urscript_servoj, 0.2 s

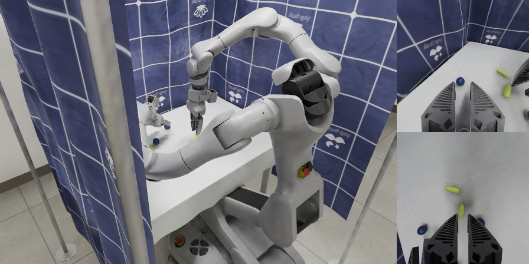R joints 52 -8 -126 -93 -81 59 -17, 474 -14 66, 9 -1 -100, -98 19 -9, 30. L joints 32 45 33 -97 -27 47 -50, 625 64 65, 35 -68 -64, -89 -46 1, 46. Camera -465 763 889, 63 -53 -56, -65 -76 0
servoj([0.9158, -0.1313, -2.2055, -1.6298, -1.4121, 1.0233, -0.3049]) # right
rq_move(192) # right
servoj([0.5530, 0.7896, 0.5825, -1.6938, -0.4693, 0.8209, -0.8692]) # left
rq_move(157) # left

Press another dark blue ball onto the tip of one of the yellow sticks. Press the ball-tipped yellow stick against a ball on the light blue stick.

servoj([0.9248, -0.1284, -2.2295, -1.6243, -1.4152, 1.0078, -0.3242]) # right
rq_move(189) # right
servoj([0.5365, 0.7756, 0.5920, -1.6826, -0.4585, 0.8257, -0.8607]) # left
rq_move(153) # left
